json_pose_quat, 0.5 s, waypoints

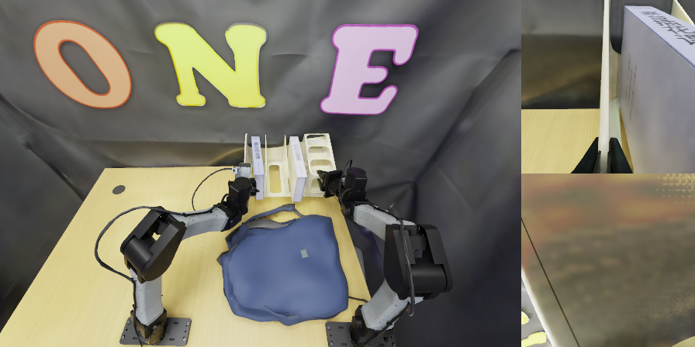R 502 -234 182, 87 40 -30, -32 -1 -95, 21. L 494 68 179, 98 0 -19, 0 -100 1, 6. Camera -79 -8 816, 67 1 -74, 2 -100 0
{"right": {"position": [0.502, -0.234, 0.182], "rotation": [0.518, -0.648, 0.478, -0.288], "gripper": 0.021}, "left": {"position": [0.494, 0.068, 0.179], "rotation": [0.005, 0.772, 0.003, 0.635], "gripper": 0.006}}

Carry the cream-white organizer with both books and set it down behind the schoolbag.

{"right": {"position": [0.511, -0.266, 0.148], "rotation": [0.533, -0.650, 0.462, -0.282], "gripper": 0.000}, "left": {"position": [0.497, 0.039, 0.143], "rotation": [-0.022, 0.769, 0.012, 0.638], "gripper": 0.000}}
